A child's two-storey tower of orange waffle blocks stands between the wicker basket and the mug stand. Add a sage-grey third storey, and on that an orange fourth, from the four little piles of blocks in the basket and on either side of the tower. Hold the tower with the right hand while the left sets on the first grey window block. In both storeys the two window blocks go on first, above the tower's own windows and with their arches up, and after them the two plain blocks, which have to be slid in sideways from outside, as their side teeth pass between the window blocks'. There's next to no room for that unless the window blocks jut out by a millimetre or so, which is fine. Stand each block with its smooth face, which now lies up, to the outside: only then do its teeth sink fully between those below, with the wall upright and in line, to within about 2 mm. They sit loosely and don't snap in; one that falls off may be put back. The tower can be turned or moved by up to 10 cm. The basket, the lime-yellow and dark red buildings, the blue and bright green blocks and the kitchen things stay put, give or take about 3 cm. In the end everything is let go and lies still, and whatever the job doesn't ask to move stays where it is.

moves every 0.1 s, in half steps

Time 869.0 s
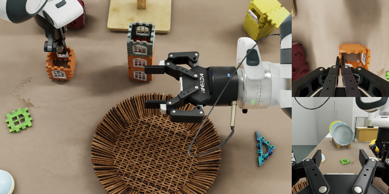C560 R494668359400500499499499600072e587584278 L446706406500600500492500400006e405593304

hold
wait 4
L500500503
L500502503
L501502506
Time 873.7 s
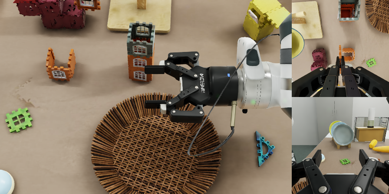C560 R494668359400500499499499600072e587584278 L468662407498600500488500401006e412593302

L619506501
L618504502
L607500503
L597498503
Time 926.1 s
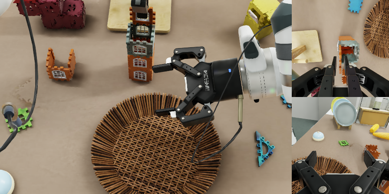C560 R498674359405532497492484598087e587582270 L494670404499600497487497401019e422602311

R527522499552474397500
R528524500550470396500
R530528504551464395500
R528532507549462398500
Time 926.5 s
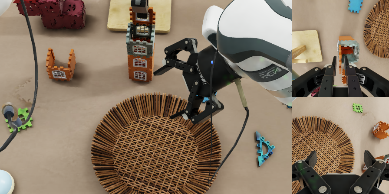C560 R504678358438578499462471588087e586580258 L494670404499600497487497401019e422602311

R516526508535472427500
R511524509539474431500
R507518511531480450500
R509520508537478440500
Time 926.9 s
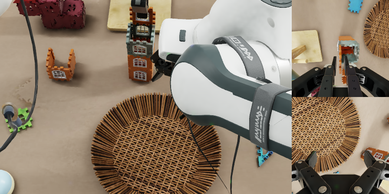C560 R506681359470595511440472575087e584580255 L494670404499600497487497401019e422602311

R503512505531482450500
R499508510545478443500
R496504515554474441500
R496504515547478453500
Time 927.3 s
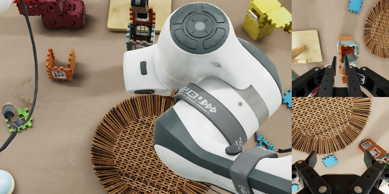C560 R506681360497595532423477560087e582580254 L494670404499600497487497401019e422602311

R485502518550474461500
R480502530558466465500
R473502542566462461500
R464506540565460460500
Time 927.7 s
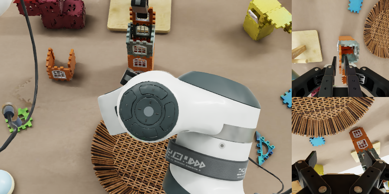C560 R503679364508578562410480538087e580581254 L494670404499600497487497401019e422602311

R466508531546470470500
R459506536544474469500
R459502546549476463500
R451496553549480463500
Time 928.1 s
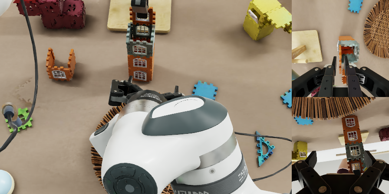C560 R499678368509556583402491517087e578582259 L494670404499600497487497401019e422602311

R442498554543484468500
R445504548525492482500
R450508541513498490500
R462510533
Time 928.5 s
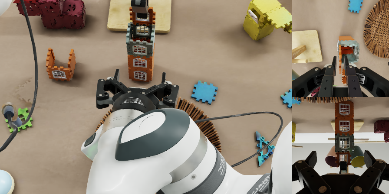C560 R493676374509541591400500510087e576584271 L494670404499600497487497401019e422602311

R471510525
R480510517
R487510513
R492510509
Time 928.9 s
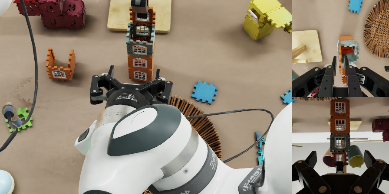C560 R491676375509540591400500510087e576585275 L494670404499600497487497401019e422602311

R494510508
R495510506
R495508506
R498506506
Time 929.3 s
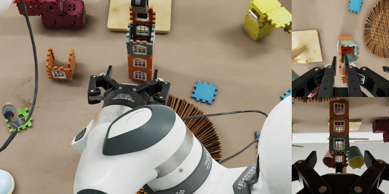C560 R490678376510541591401500511087e575586277 L494670404499600497487497401019e422602311

R502502504
hold
R503496500
R501496498
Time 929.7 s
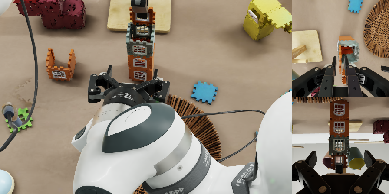C560 R490678376511541591401501511087e575586278 L494670404499600497487497401019e422602311

R501496498
R501496498
R501496498
R501496498
R503496500
R503496500
R503496500
R501496498
hold
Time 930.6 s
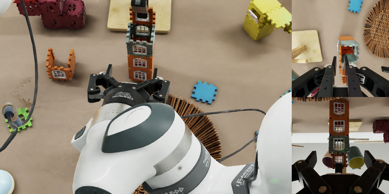C560 R490677377511541591401501511087e575586278 L494670404499600497487497401019e422602311

hold
R503502497
R503504497
R503504497
R503504497
R503504497
R501504498
hold
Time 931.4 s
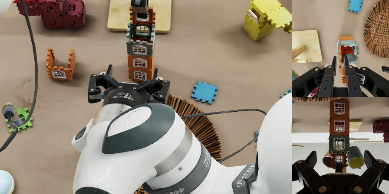C560 R490678376511541591401501511087e575586278 L494670404499600497487497401019e422602311

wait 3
R500502503
R502504507
R502508520
R501514530
R501520543
R498526553
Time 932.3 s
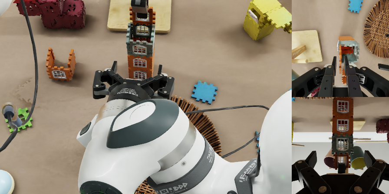C560 R493678380512540591401502512087e575586279 L494670404499600497487497401019e422602311

R494532560
R490536565
R486538567
R485540565496498505500
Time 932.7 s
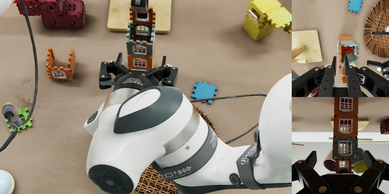C560 R495681387512540591401503512087e576588284 L494670404499600497487497401019e422602311

R482532550498498506500
R483530546
R483526543
R484524538
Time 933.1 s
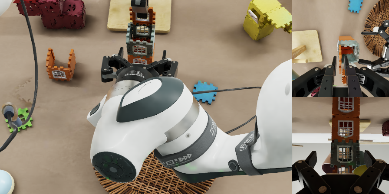C560 R495684392511540591401502511087e576591289 L494670404499600497487497401019e422602311

R483522536
R483522533
R483522533
R483520527
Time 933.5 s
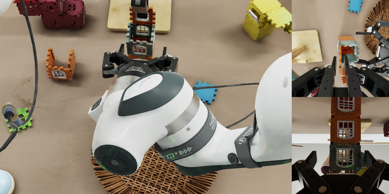C560 R495685395511540591401502511087e576592291 L494670404499600497487497401019e422602311

R484520528
R484520528
R484518526
R484518523
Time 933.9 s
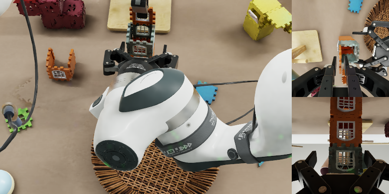C560 R495686397511540591401502511087e576593293 L494670404499600497487497401019e422602311

R485516518
R484514516
R483512514
R483512514
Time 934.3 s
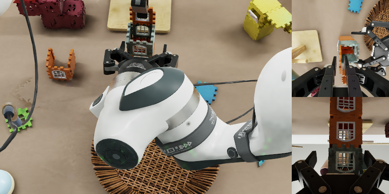C560 R495686398511540591401502511087e575594294 L494670404499600497487497401019e422602311

R483512514
R485512511
R491510508
R495506506
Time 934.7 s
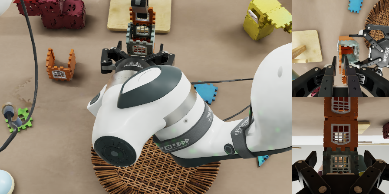C560 R493688399510541591401501510087e575595296 L494670404499600497487497401019e422602311

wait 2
R503494497
R503496497
R504496495
R505496497
R505496497
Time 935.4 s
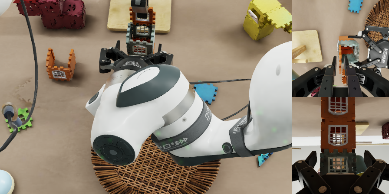C560 R493688400509541591401500510087e575596297 L494670404499600497487497401019e422602311

R505496497
R505496497
R505496497
R505496497
R505496497501502498484
R505498497501502498484
R505498497500502497485
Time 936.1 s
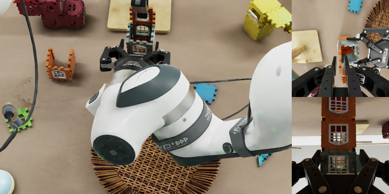C560 R493688400510541591401500511072e575595296 L494670404499600497487497401019e422602311

R504500498
hold
hold
hold
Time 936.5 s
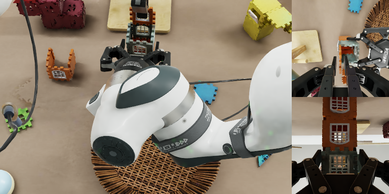C560 R493688400510540591401501511072e575595296 L494670404499600497487497401019e422602311

hold
hold
hold
hold
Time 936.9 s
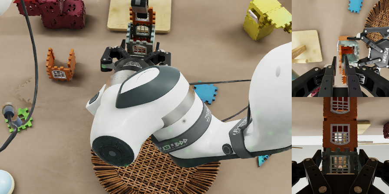C560 R493688399511541591401500512072e575595296 L494670404499600497487497401019e422602311

R500500500500498500494
R499500502500498500494
R499500502500498500494
hold
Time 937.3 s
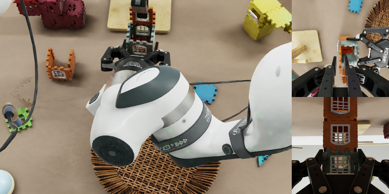C560 R493688400511541591401501511066e575595296 L494670404499600497487497401019e422602311

hold
hold
hold
hold
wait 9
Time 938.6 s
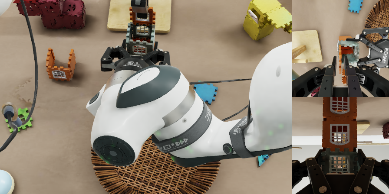C560 R493688400510541591401501511066e575595296 L494670404499600497487497401019e422602311

R501500498500500500494
R501500498500500500494
R501500498500500500494
hold
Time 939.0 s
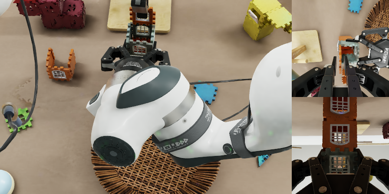C560 R493688399510541591401501511060e575595296 L494670404499600497487497401019e422602311

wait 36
R500500503500500500505
R500500503500500500505
R500500503500500500505
R499500504
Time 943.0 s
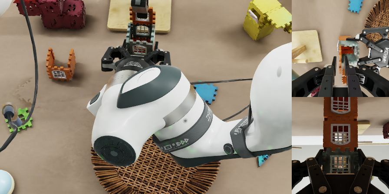C560 R493688400510541591401501511065e575595296 L494670404499600497487497401019e422602311

hold
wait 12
R500502500500500500492
R500504500500500500492
R500502500500500500492
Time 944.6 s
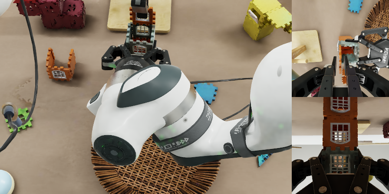C560 R493688400510541591401501511057e575595296 L494670404499600497487497401019e422602311

hold
hold
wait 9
R500500500500500500495
R500500500500500500495
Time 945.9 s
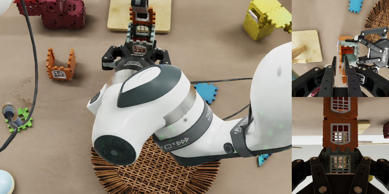C560 R493688400510541591401501511056e575595296 L494670404499600497487497401019e422602311

R500500500500500500495
hold
hold
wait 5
R500500500500500500460
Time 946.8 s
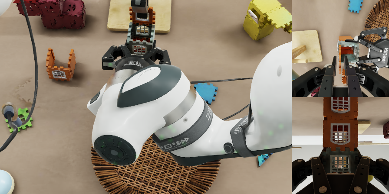C560 R493688400510541591401501511055e575595296 L494670404499600497487497401019e422602311

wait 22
L499500502
L499500504
hold
hold
hold
hold
hold
hold
hold
hold
hold
hold
hold
hold
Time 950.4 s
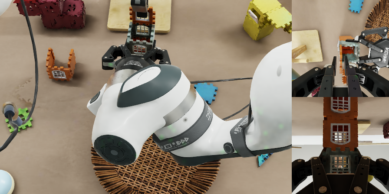C560 R493688400510541591401501511055e575595296 L494670404500600497488497401019e422602311

hold
hold
hold
hold
hold
hold
hold
hold
hold
L498500496
L498500496
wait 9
L498500499500498500492
L498500499500498500492
